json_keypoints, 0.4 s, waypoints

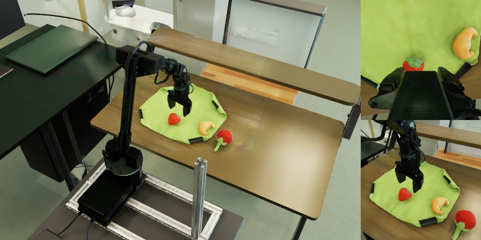R 312 10 72, 0 0 -100, -17 -99 0, 56. Camera -438 -429 858, 62 36 -70, 50 -86 0
{"arm": {"points": [311.8, 10.0, 191.8, 318.2, 47.3, 71.8, 305.2, -27.4, 71.8]}}

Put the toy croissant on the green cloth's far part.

{"arm": {"points": [329.5, -66.1, 183.2, 334.3, -28.5, 63.2, 324.9, -103.5, 63.1]}}
